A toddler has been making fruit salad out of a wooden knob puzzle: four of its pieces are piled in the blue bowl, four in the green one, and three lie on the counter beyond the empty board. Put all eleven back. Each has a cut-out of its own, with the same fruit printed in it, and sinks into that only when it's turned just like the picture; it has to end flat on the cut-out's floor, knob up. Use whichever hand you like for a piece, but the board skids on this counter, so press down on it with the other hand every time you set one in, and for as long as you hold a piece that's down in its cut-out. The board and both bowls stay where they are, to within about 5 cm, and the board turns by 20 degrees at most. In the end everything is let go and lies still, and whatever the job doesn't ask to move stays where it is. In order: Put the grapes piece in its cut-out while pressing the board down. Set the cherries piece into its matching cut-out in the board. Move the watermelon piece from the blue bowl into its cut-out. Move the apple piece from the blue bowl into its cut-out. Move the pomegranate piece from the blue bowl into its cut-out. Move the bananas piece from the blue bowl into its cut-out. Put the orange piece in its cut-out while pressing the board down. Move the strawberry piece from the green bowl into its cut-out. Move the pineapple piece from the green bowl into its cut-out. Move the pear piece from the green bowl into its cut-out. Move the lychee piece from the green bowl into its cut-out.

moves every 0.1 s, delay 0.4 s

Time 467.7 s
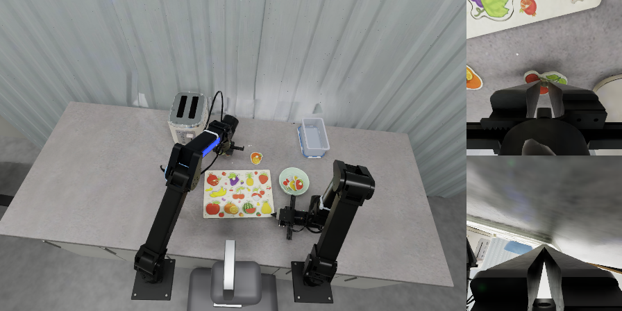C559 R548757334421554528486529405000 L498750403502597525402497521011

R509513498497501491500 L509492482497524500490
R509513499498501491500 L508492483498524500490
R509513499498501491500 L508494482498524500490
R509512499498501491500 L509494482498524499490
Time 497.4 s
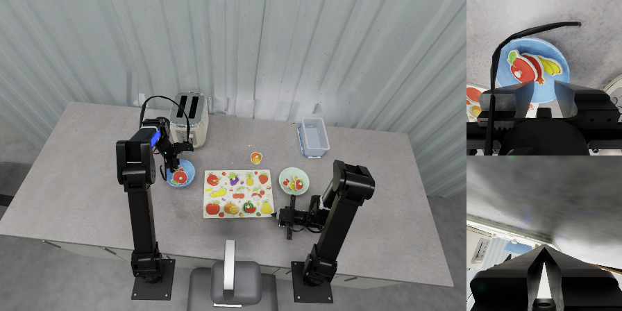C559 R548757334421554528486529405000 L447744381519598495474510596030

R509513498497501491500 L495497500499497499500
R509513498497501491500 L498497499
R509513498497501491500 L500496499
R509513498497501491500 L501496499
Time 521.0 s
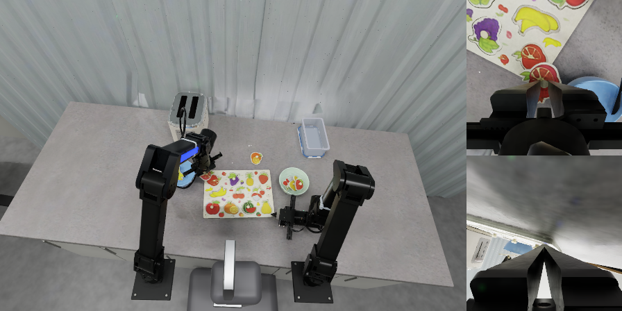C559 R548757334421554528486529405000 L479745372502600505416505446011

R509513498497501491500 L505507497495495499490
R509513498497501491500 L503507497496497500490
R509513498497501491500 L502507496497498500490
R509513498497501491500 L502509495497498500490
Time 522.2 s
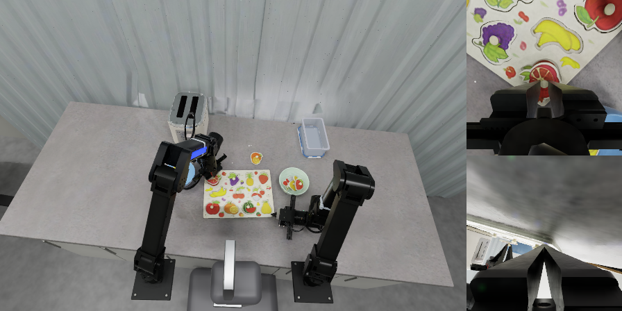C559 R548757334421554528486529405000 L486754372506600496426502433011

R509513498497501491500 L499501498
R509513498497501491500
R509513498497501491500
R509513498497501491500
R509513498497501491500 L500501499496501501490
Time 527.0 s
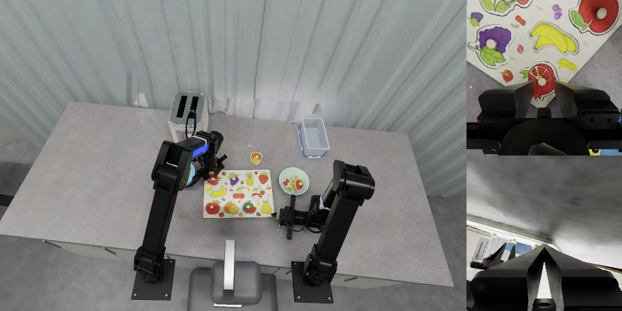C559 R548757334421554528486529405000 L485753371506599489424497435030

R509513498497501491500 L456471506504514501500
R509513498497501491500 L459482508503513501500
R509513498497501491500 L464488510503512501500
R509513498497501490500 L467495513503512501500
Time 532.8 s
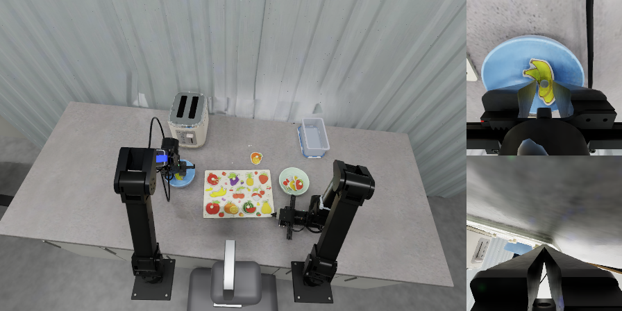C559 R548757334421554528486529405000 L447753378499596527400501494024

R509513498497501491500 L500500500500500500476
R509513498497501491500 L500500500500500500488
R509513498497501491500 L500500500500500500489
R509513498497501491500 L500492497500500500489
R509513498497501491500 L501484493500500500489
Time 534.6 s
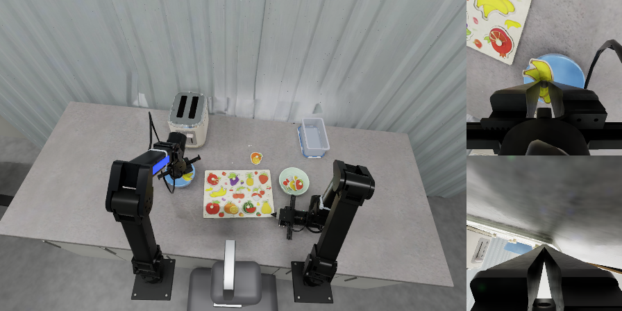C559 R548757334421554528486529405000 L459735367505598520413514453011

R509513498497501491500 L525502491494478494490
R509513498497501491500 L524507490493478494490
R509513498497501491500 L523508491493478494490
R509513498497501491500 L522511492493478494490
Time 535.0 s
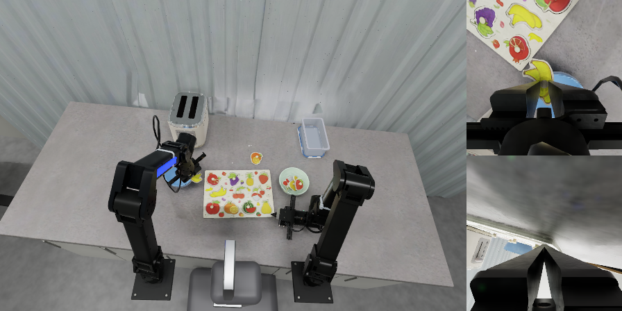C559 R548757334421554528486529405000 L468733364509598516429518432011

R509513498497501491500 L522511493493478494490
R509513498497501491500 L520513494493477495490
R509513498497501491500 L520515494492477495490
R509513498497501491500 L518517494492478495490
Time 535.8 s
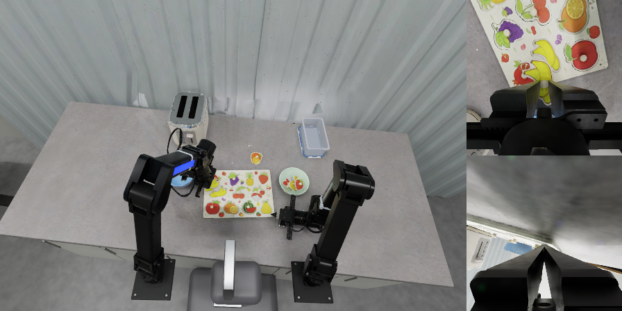C559 R548757334421554528486529405000 L485741359517598507474511404011

R509513498497501491500 L506512496496490498490
R509513498497501491500 L503507496497494499490
R509513498497501491500 L501507496497496500490
R509513498497501491500 L501507496497497500490
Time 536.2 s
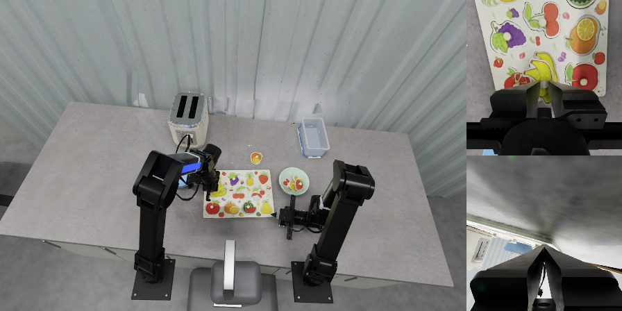C559 R548757334421554528486529405000 L490748358519598504494505400011

R509513498497501491500 L501508495497497500490
R509513498497501491500 L501508496498497500490
R509513498497501491500 L501508496498497500490
R509513498497501491500 L501508495498498500490
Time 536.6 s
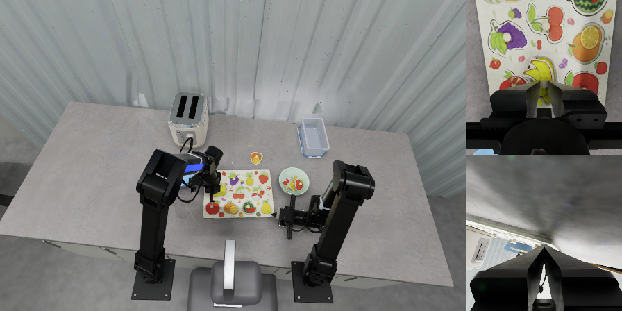C559 R548757334421554528486529405000 L492752358521598503501503400011

R509513498497501491500 L500505496
R509513498497501491500 L499502496
R509513498497501491500 L499501496
R509513498497501491500 L499501496
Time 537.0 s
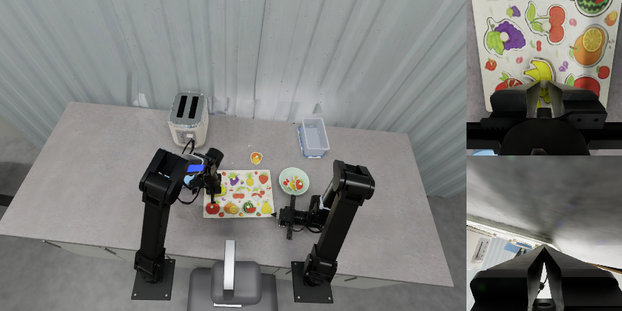C559 R548757334421554528486529405000 L493754358521598503504502400011

R509513498497501491500 L499500496
R510513498497501491500 L499500496
R509513498497501491500 L498501496
R509513498498501491500 L499500497
R509513498498501490500
R509513498498501491500
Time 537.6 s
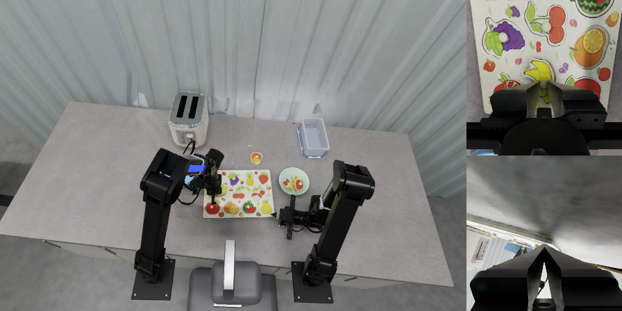C559 R548757334421554528486529405000 L493755357521598503504502400011

R509513498497501491500
R509513498497501491500
R509513498497501491500 L500501501499499500490
R509513498497501491500 L501502501499498500490
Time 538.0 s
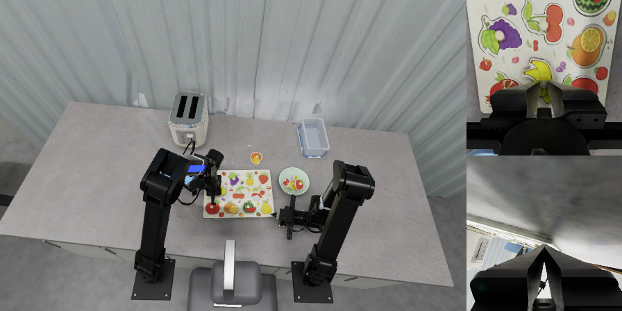C559 R548757334421554528487529405000 L493755356521598501505500400011

R509513498497501491500 L501504501
R509513498497501491500 L500505500
R509513498497501491500 L500506501
R509513498497501491500 L501507501
R509513498497501491500 L500505501
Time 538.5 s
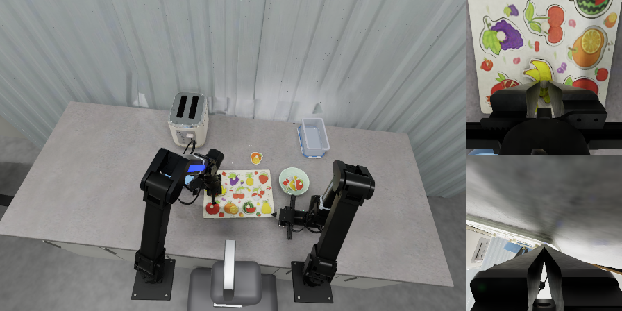C559 R548757334421554528487529405000 L493755357521598501506500400011

R509513498497501491500 L500503501
R509513498497501491500
R509513498497501491500
R509513498497501491500
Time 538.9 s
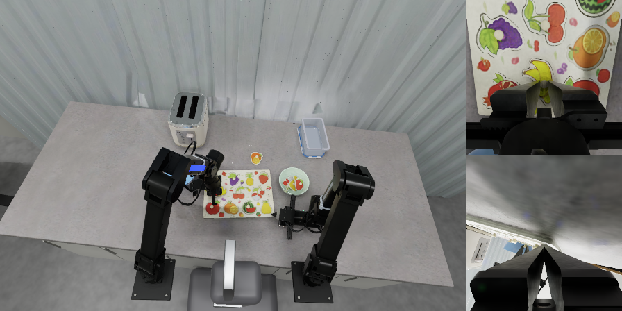C559 R548757334421554528487529405000 L493757357521598501506499400011

R509513498497501491500
R509513498497501491500
R509513498497501491500
R509513498497501491524 L500500500500500500519
R509513498497501491524 L500499500500500500519
R509513497496501491519 L500498500500500500516
R509516492494501490505 L500497500
R508516491494501490500 L499490500
R508516491494501490500 L500484500
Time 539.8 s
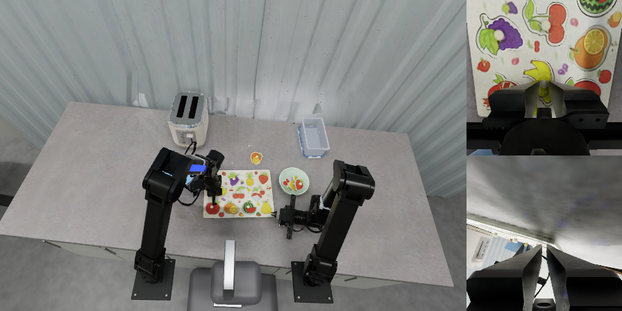C559 R548757335420553529486531406012 L493757357521598501506499400021

R504508493495501495500 L498482497502504499500
R499500494497500499500 L496485494503508498500
R501491498492503500500 L495490492504514497500
R504483504489506500500 L496492493506517496500
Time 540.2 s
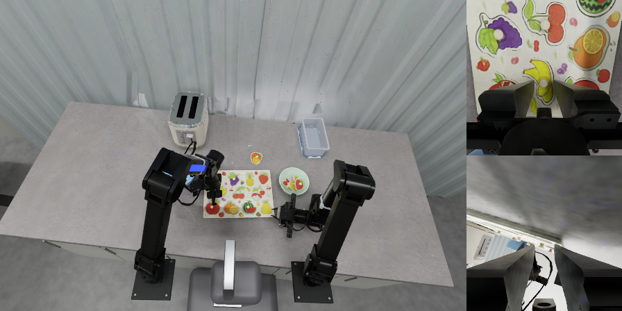C559 R548756336420553530486532406022 L493756357521598500506499400030

R502480513485509502500 L497494495508519496500
R499483517482511503500 L499494497509520496500
R498488517480512503500 L499495499509520496500
R498491516480513503500 L499495499509520496500
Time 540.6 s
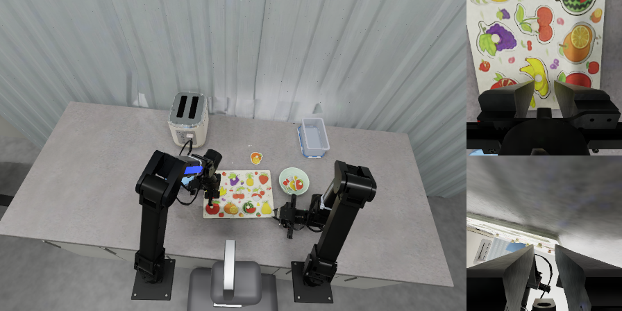C559 R548755335422556528484526405023 L492752354523597501495502400030

R498493515480514503500 L499496498509520496500
R497493515481514502500 L499495498510520496500
R497494517482514502500 L499495498510520496500
R497494517482515502500 L499495499510520496500
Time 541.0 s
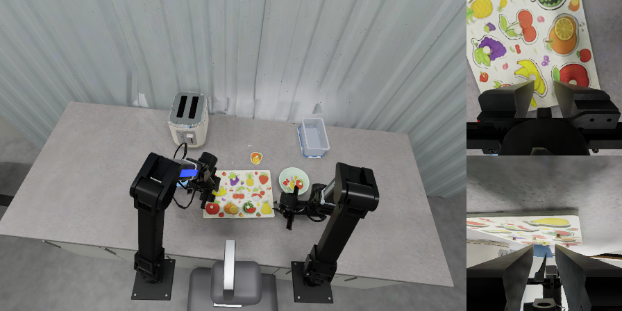C559 R549750341424560526472505404024 L490751351528596503473510404030

R498494518482515502500 L500495499511519496500
R498494518483515502500 L499496499511519496500
R497495518483515501500 L500496499511519496500
R497495517483515501500 L499495500512519496500
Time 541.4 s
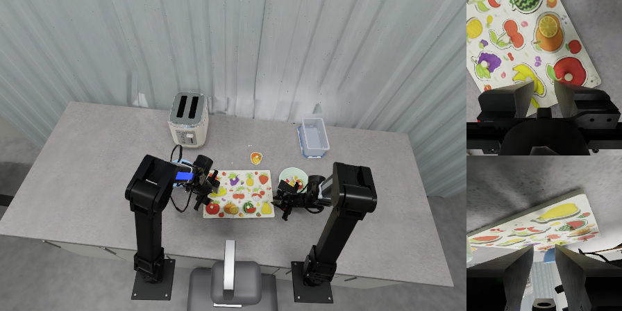C559 R548748346428565523456482412024 L489751349533594504452520414030

R497496518483516501500 L500495500512520496500
R497497518483516501500 L500495500513519496500
R497497518484516501500 L500495499513519496500
R497497518484516501500 L500495499513519496500
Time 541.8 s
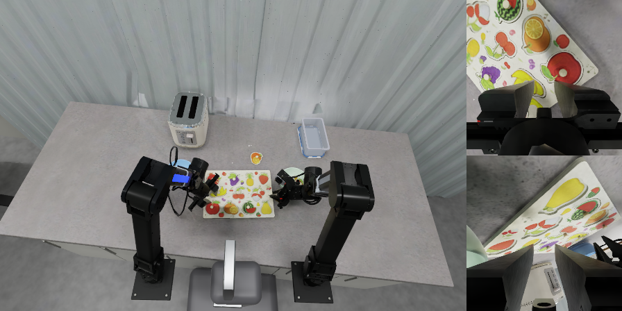C559 R547747352431570521441463428024 L488751347538592506436531430030

R497498518484516501500 L500495501514519497500
R496498518485517500500 L500496500514519497500
R496498518485517500500 L500496500514519496500
R497497518485517500500 L500495500514518496500
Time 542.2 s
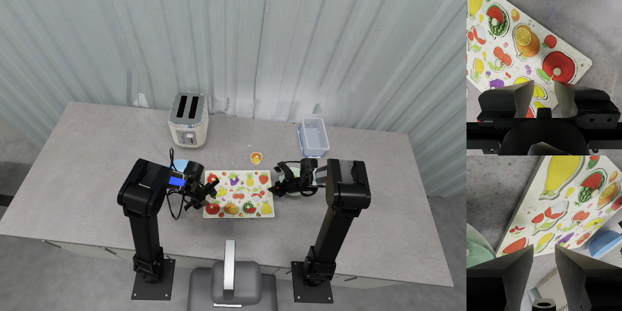C559 R546746358435574518429450450024 L487751345543590508424541449030

R497498519485517500500 L501494500515518496500
R497498518486517500500 L501495500515518497500
R496499518486518499500 L501495500516518497500
R497499519486518499500 L500495500516518497500
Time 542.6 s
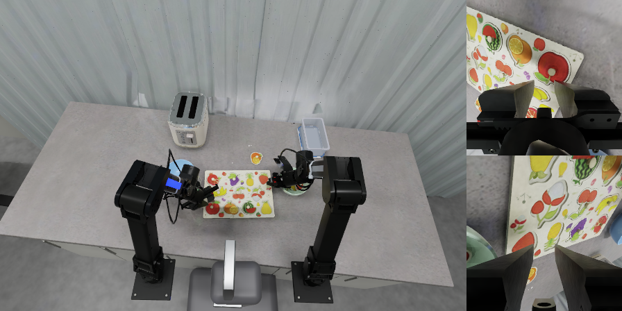C559 R545746364439578516421443477024 L486751343547588510417548472030

R497499519486518499500 L500495501516518496500
R497499518487518499500 L501495501516518496500
R497500518487519498500 L501495500516518497500
R496500519487519498500 L501495499516518497500
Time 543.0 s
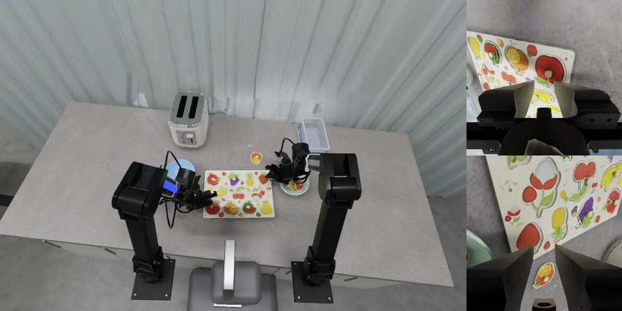C559 R543745370443581513419442506024 L485752341552585512415552497030

R497500519487519498500 L501495499517517497500
R497500518487519498500 L501495500517517497500
R497501518488519498500 L501495500518517497500
R497501518488519498500 L501495500518517497500
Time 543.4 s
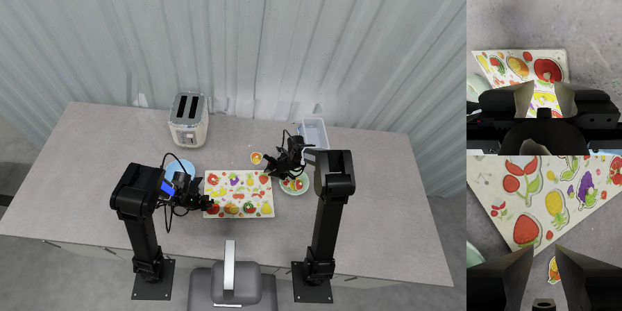C559 R542745376448584511422447534024 L484752339556581514418553522030

R497502518488520498500 L501496498517517497500
R497502518488520497500 L501496499517517497500
R497502517488520497500 L501496498518516497500
R497502517489520496500 L501496498518516497500
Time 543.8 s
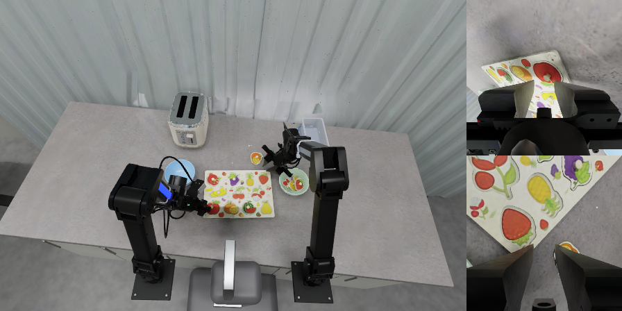C559 R541746382452587508432457559024 L483752337560578516425548546030

R498503517489520496500 L501496498518516497500
R497503516489520496500 L501497499518516497500
R498504516489521496500 L501497498518516497500
R497504516489521496500 L502496498519516497500
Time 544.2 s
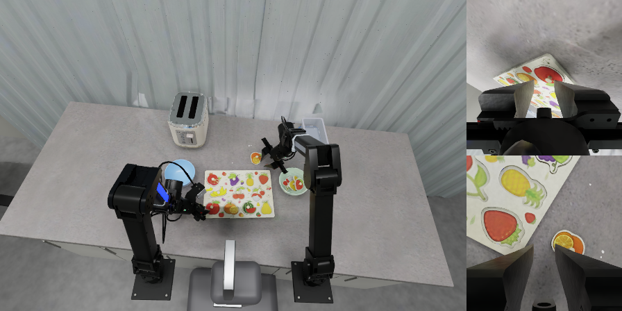C559 R539746388456590506448469580024 L482752335564574518436539566030

R497506516490519496500 L502496498518514497500
R497507514492517496500 L502497497516512497500
R498507512493514497500 L501497498513510498500
R500505508496509498500 L502496500509507498500
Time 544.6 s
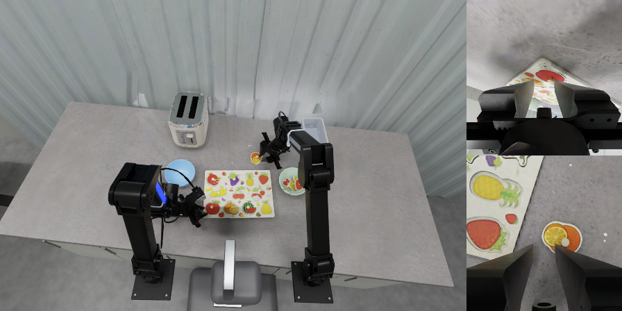C559 R538747394461592504469483593024 L481753334569570520450525583030

R500505506497506498500 L502496500508506498500
R500506506497505497500 L502497499507506497500
R499507506497506497500 L502498499508506497500
R498508505497506497500 L503498499508506497500
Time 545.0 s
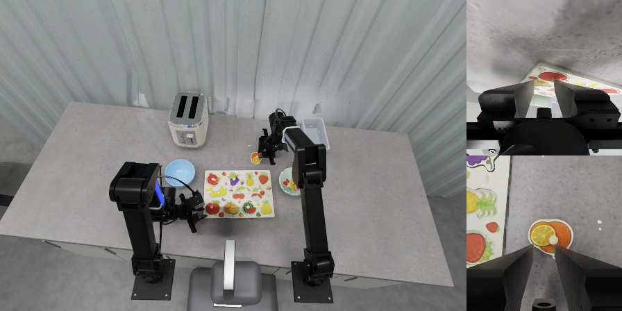C559 R536749399465594502487493599024 L480754333571567522460512591030

R499507506498506498500 L503498499508506497500
R499507505498505498500 L503497499507505498500
R500505503499503498500 L503496499505504498500
R501503501 L503495500503502498500
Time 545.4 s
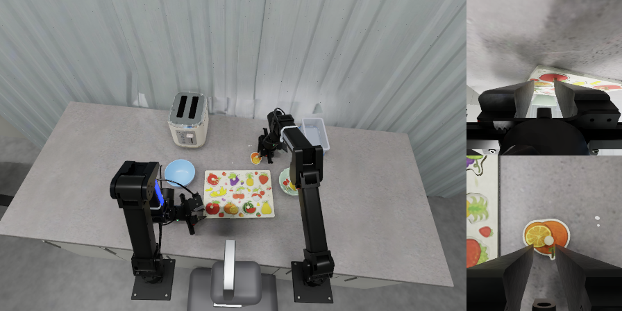C559 R536750401466594501494497600024 L480755332573565523466506594030

R501502501 L503495500502502497500
R501502501 L503496500501502497500
R501502501 L503496499501501497500
R501502502 L502497498
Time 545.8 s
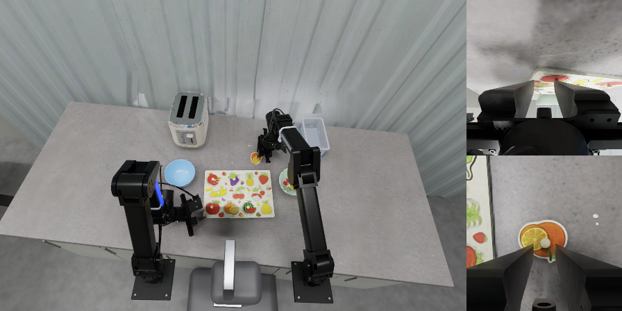C559 R535752403467594501499499600024 L480755332573564523469501595030

L501498500
L501498501
hold
hold
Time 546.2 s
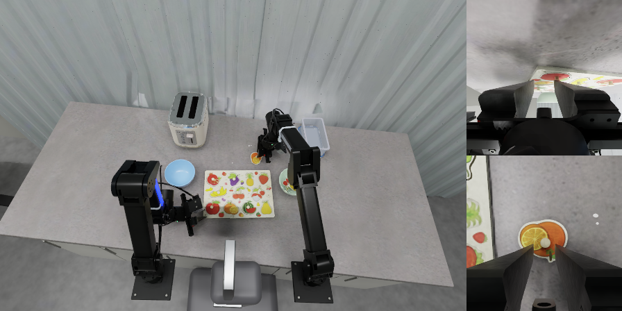C559 R535752403468595501500499600024 L480755332575562523470500596030

hold
hold
hold
R499502499
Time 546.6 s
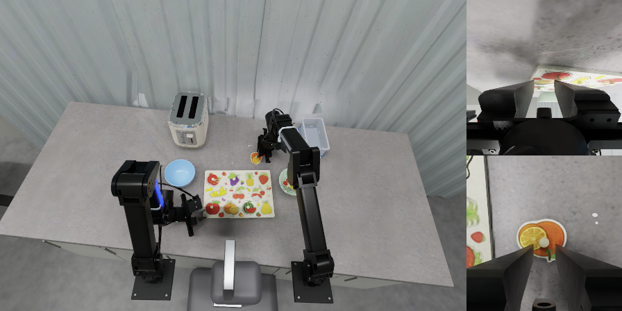C559 R535753403469595501499499600024 L480754332575562523470501595030

R499505499
R498508499
R498509500
R498510500
R499510499
R499507500
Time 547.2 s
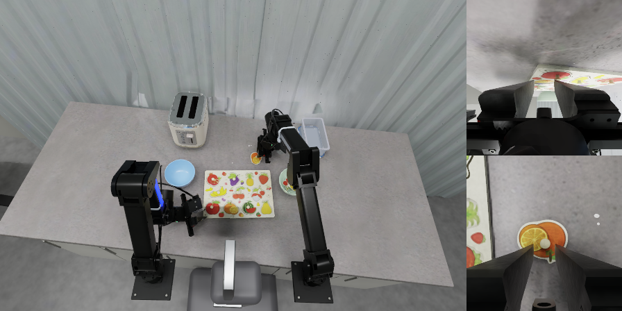C559 R535753403469595501499499600024 L480754332575562523470500595030

R500506500
R500505500
R500504501
R500505500
